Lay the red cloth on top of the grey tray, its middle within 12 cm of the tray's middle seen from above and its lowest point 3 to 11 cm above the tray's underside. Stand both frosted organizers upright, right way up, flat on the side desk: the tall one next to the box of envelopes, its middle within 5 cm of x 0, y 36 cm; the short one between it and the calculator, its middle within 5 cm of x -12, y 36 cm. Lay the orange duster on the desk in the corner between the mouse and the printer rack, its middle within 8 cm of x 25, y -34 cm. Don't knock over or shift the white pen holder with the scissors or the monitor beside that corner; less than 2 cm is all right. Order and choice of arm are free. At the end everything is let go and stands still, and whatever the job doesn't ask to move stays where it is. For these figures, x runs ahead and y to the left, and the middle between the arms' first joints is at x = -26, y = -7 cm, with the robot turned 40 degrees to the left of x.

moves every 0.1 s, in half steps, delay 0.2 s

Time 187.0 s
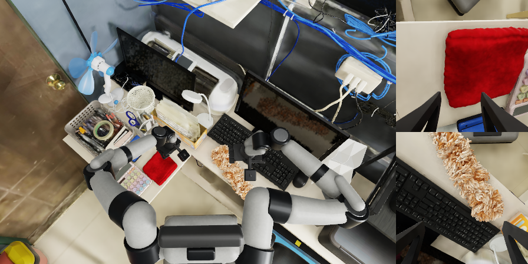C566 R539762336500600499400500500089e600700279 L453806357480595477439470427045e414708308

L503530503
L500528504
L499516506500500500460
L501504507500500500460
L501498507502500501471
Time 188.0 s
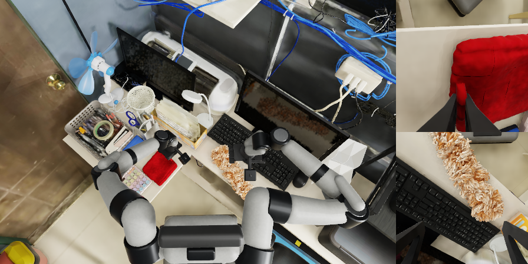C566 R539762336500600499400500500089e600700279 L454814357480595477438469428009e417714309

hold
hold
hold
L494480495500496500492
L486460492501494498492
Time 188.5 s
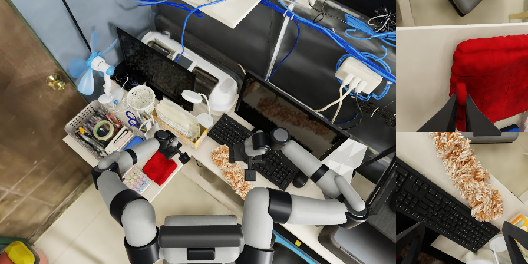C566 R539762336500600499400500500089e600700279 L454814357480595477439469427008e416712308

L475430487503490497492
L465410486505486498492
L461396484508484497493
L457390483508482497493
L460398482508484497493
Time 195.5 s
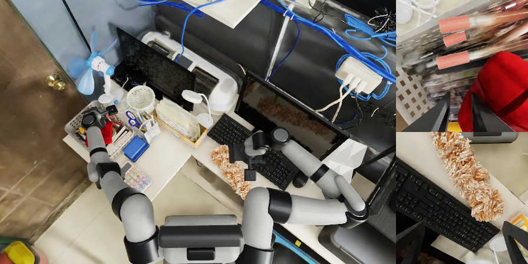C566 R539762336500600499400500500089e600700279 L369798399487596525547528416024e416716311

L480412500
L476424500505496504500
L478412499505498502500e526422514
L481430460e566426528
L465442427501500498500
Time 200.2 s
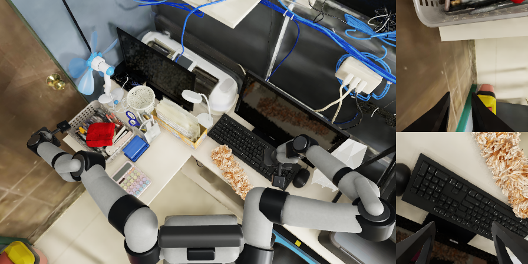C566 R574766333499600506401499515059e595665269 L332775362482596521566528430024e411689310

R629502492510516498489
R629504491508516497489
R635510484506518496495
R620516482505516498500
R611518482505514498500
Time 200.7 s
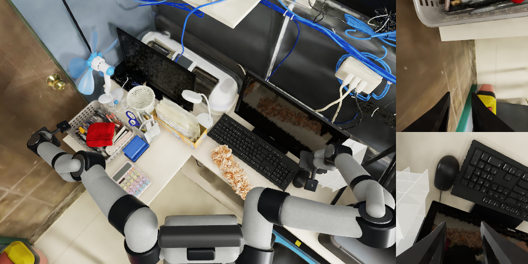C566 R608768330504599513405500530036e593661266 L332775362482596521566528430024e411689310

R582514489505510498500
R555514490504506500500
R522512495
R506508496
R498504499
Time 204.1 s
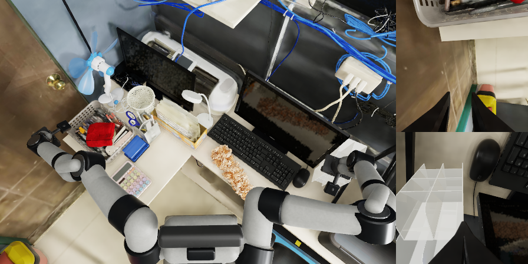C566 R626768328509598517409501541000e594663267 L332775362482596521565528430024e411689310

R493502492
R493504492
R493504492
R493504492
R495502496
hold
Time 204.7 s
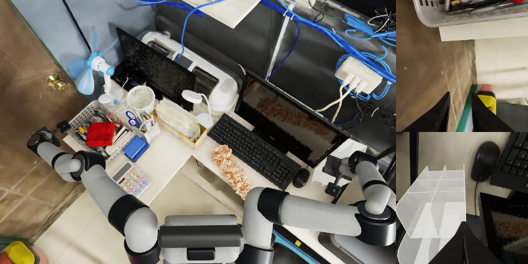C566 R625768326508598516409500542000e593662267 L332775362482596521565528430024e411689310

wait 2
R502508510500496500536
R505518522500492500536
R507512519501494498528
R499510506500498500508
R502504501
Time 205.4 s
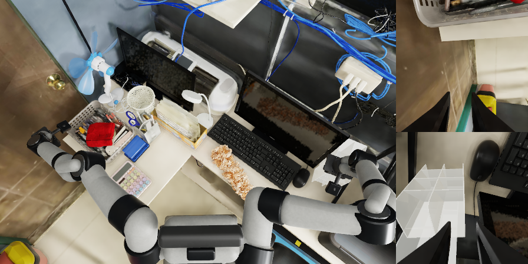C566 R626769329507598517408500540035e594663268 L332775362482596521565528430024e411689310

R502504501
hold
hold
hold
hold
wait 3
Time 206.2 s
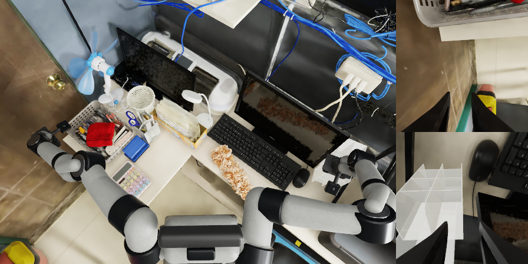C566 R625770328507598516408500540035e595666268 L332775362482596521565528430024e411689310

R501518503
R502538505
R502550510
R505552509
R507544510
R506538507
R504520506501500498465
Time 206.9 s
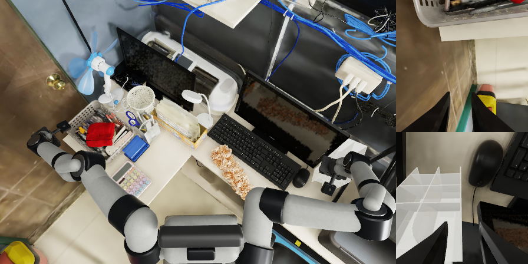C566 R625781330505599516408499540035e597672270 L332775362482596521565528430024e411689310

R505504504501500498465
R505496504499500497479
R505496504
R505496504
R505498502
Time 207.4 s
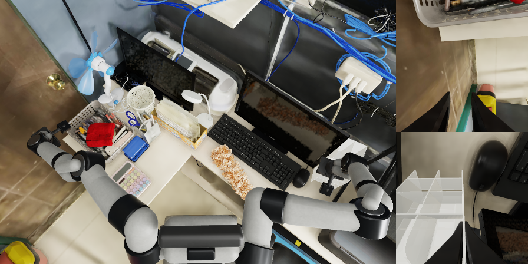C566 R626783330506599516408499539001e598675271 L332775362482596521565528430024e411689310

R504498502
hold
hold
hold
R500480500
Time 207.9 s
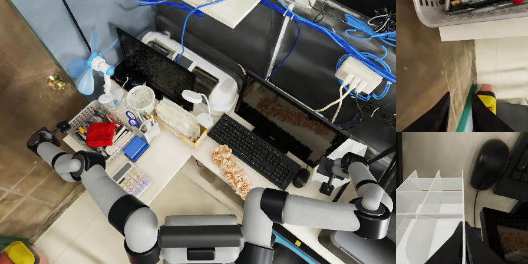C566 R626783330507599516408500539001e598674270 L332775362482596521565528430024e411689310

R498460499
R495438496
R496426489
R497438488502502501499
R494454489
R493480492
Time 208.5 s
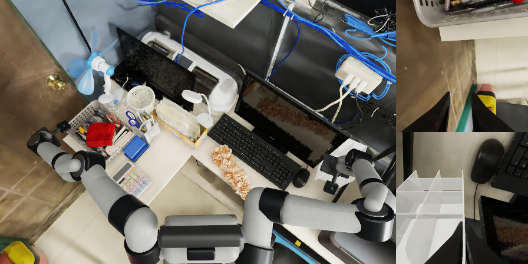C566 R626771329508598516408501539001e595667269 L332775362482596521566528430024e411689310

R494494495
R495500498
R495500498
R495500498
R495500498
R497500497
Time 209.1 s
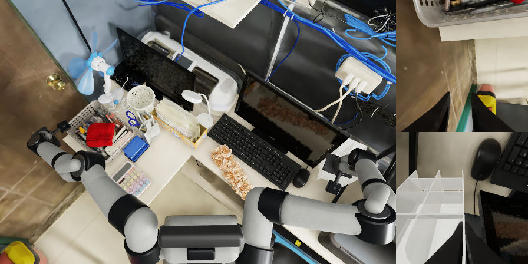C566 R626768329508598516408501540001e593663268 L332775362482596521565528430024e411689310

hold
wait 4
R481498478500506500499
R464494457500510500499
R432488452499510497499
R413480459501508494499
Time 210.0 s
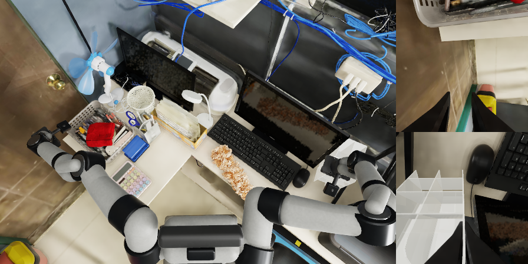C566 R620769323504599515410497543001e591660265 L332775362482596521565528430024e411689310

R386480481502506496499
R382482499
R376482516
R376486516
R376486516501502498499e512516473
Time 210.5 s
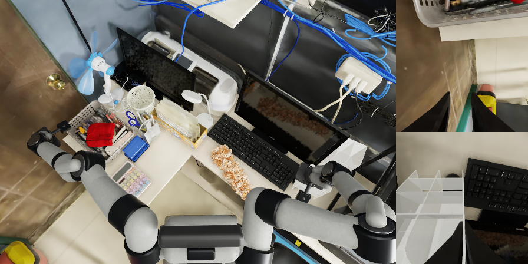C566 R590765319506599515412499547001e586652257 L332775362482596521565528430024e411689310

R375484520501504498499e537556457
R367484527
R358478541507500499499
R359480539507502499499
R356488531
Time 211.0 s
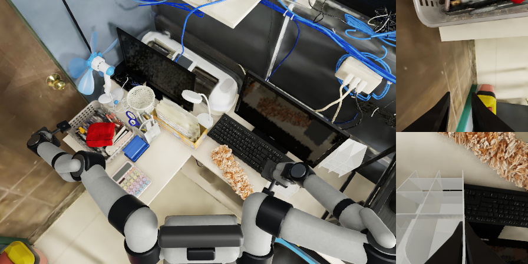C566 R560763321509599514415501553001e590660255 L332775362482596521565528430024e411689310

R358490532504500500499
R357496525
R357500521500500500499
R354502517
R353506515499498502499e429556652
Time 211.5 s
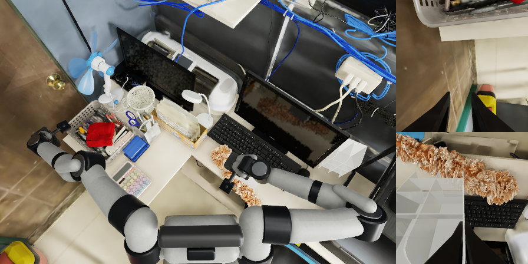C566 R526761329510598516418499557001e590676277 L332775362482596521565528430024e411689310

R356504522502500501499e404542643
R356502518501500498499
R353502515500500500499
R352502516
R354504517499500502499e360514572
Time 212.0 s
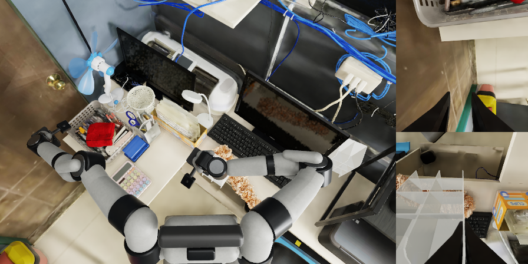C566 R491763334510598515419499559001e570688308 L332775362482596521565528430024e411689310

R354502517499502502499e354502555
R353498523
R353502523501500503499
R357506521499502502499
R360510527499502502499e360504494
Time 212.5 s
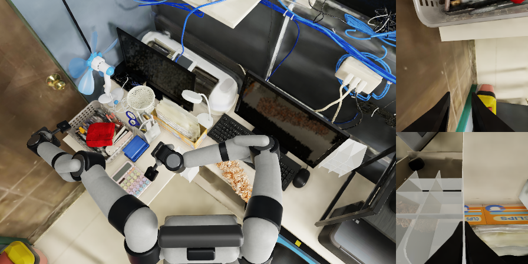C566 R457766342511598515421499562001e537694322 L332775362482596521566528430024e411689310

R362510534e360498480
R376522541501500503499
R392540535
R427550515
R453544501
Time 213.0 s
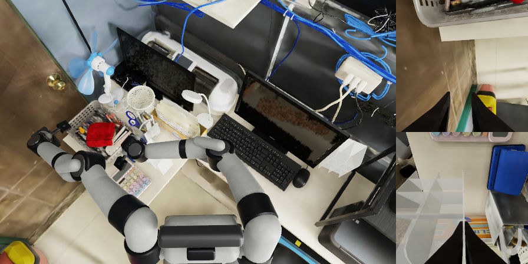C566 R430774353513598514423501564001e508698319 L332775362482596521566528430024e411689310

R472538494
R482536496
R489520495
R491504496
R495502496
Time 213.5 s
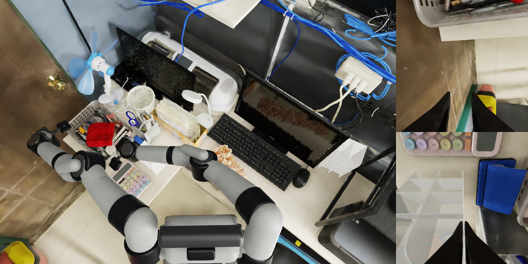C566 R424783354512598513423500564001e497704314 L332775362482596521566528430024e411689310

R495502496
R495502496
R495502496
R499502497
R498500499
R500500500
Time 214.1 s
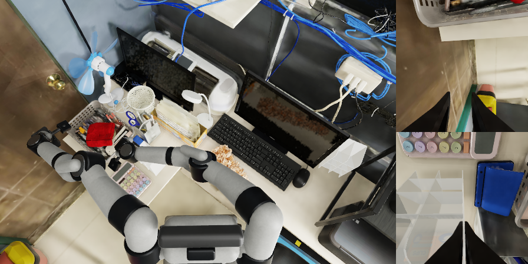C566 R423783354511598514423500563001e497704314 L332775362482596521566528430024e411689310

R500502500499500502531
R501500498499502502531
R498498499500502500523
R499498502500500500505
hold
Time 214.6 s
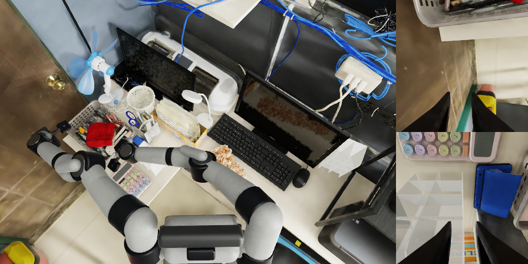C566 R423783353510599514422499563031e497704314 L332775362482596521566528430024e411689310

hold
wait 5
R498474499
R497452497
R502434496
R508434497
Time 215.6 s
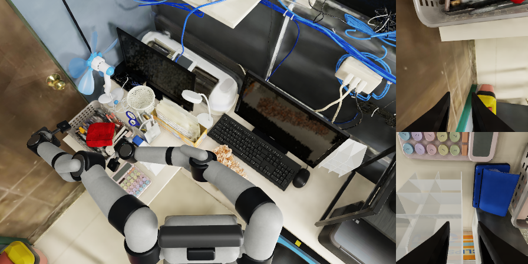C566 R421778353509599514422498562031e499702315 L332775362482596521566528430024e411689310

R549448494502504496500
R584460485504504495500
R619478484504504491500
R640490487506504492500e608448523
R645498485506504492500e609444512
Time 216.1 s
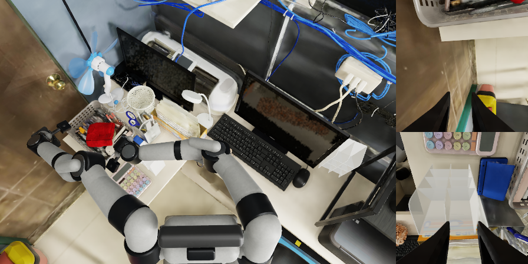C566 R432765347509598516421497562031e512694320 L332775362482596521566528430024e411689310

R639494488508504493500
R636494485507504494500
R638498481507504494500
R637500479507504494500
R633500479506504496500
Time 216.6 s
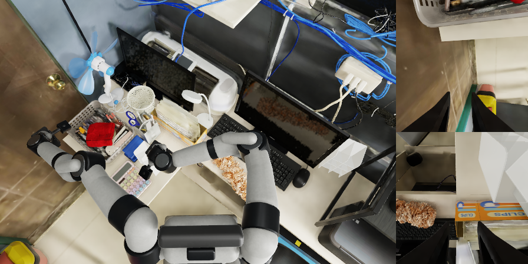C566 R466764340516597520422500562031e539683320 L332775362482596521565528430024e411689310

R633502477506504496500
R633502479509504495500
R630504475509504495500
R628504475508502497500
R629504477505502498500
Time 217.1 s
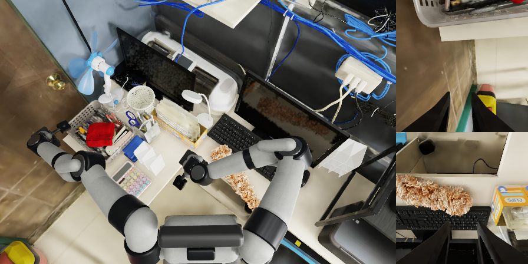C566 R499766332520595524422501563031e562673308 L332775362482596521565528430024e411689310

R631502482505504498500
R632498490508504497500
R631498491507502499500
R632494499507502499500
R634490504507504499500
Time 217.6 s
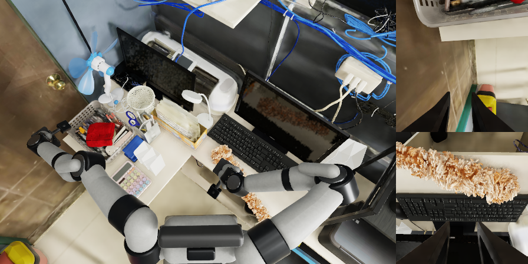C566 R531768325522594526422501562031e580664283 L332775362482596521565528430024e411689310

R638488510507504499500
R634488510504502500500e527516374
R636490511e521526391
R640496502503506499500
R638500497
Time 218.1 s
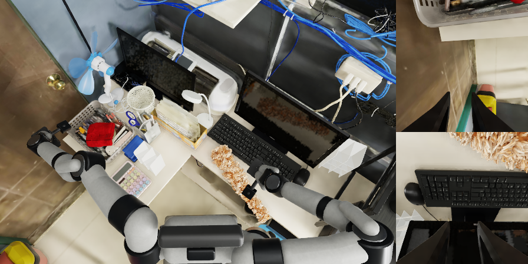C566 R564765327523593530421500561031e587661254 L332775362482596521565528430024e411689310

R633492503
R634484510
R634486506
R629488501499500502500
R623490499
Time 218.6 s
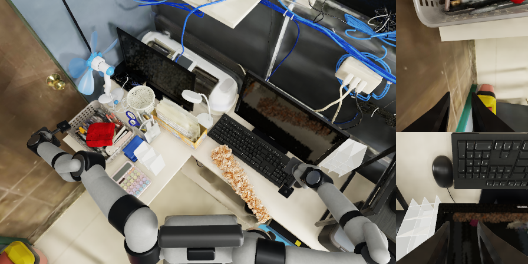C566 R598764327523593529422500563031e588663245 L332775362482596521565528430024e411689310

R615492499497498501500
R598492501
R574494501497498501500e511506529
R555496499e512508521
R526508490
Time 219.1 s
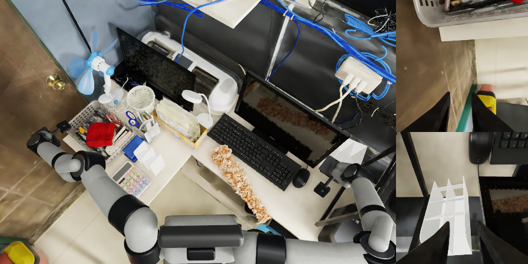C566 R627761327523593528422500563031e589663250 L332775362482596521565528430024e411689310

R512514479493502501500
R503504493
hold
hold
hold
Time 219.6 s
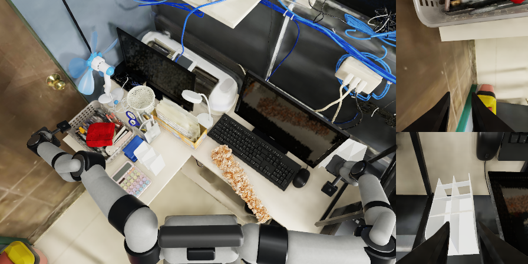C566 R629762326521594526422500562031e590664254 L332775362482596521565528430024e411689310

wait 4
R521500503494504495500
R542500504487506490500
R551504514484506491500
R543512522486506496500
R540520529491504500500
R533526533494500504500
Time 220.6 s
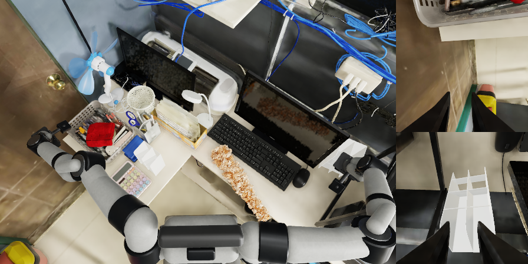C566 R640762328528594518426510566031e591666262 L332775362482596521565528430024e411689310

R523534541501496507500
R517538545503496508500
R512544541503498508500
R512544541506498507500
R508544535504498506500
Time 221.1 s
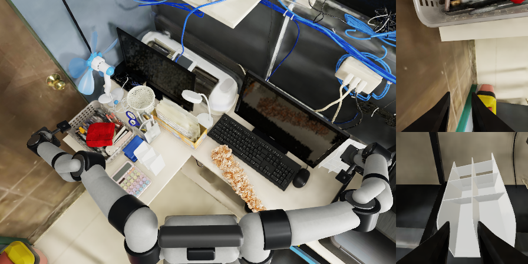C566 R649768337525595518426506567031e591674278 L332775362482596521565528430024e411689310

R509540528502498505500
R500526515500498504469
R493514506498498504469
R493506501499498502483
Re505500494
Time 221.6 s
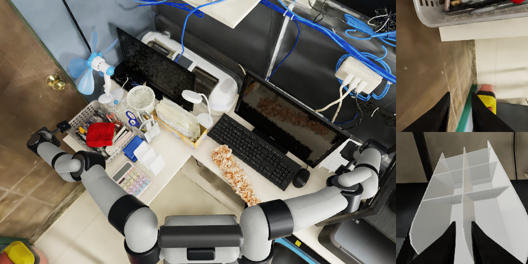C566 R651774343521596521426502567001e590683287 L332775362482596521565528430024e411689310

hold
hold
hold
hold
hold
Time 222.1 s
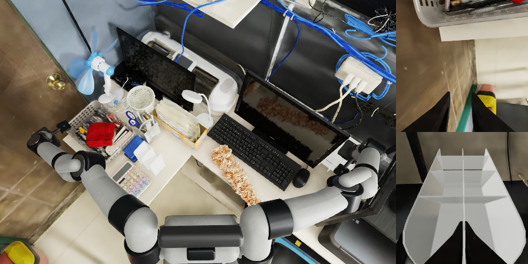C566 R650775344520596522425500566001e590683287 L332775362482596521565528430024e411689310

hold
R501480498
R503460499
R502434501
R504418506
R504426506
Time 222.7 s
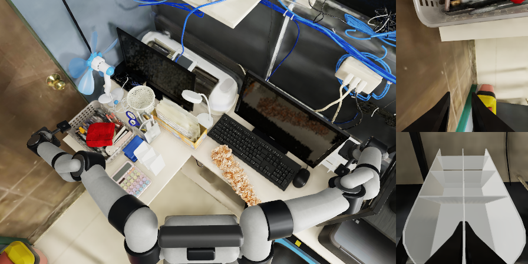C566 R650770343520596520425502566001e590680286 L332775362482596521566528430024e411689310

R501444507
R500472504
R501486503
R499494502
R498494504
